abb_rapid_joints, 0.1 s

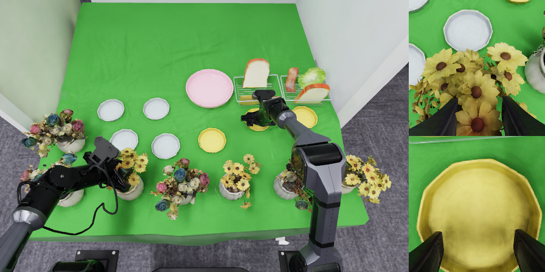R joints 8 132 -95 -9 37 15, 516 -253 24, 35 -1 -94, -3 -100 0, 61. L joints 1 70 -38 -39 38 63, 280 214 173, 47 -39 -79, -63 -77 0, 36. Camera 12 -13 855, 47 -2 -88, -3 -100 1
T_ROB_R: MoveAbsJ [8.3,131.7,-95.0,-8.8,37.4,14.8], vmax, fine, tool0;
T_ROB_R: g_MoveTo 60.6;
T_ROB_L: MoveAbsJ [0.7,70.3,-37.7,-39.0,38.4,63.3], vmax, fine, tool0;
T_ROB_L: g_MoveTo 35.9;

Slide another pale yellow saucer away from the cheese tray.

T_ROB_R: MoveAbsJ [8.2,131.5,-92.3,-8.6,34.6,15.1], vmax, fine, tool0;
T_ROB_R: g_MoveTo 59.9;
T_ROB_L: MoveAbsJ [0.7,70.3,-38.5,-38.5,39.0,62.6], vmax, fine, tool0;
T_ROB_L: g_MoveTo 0.0;
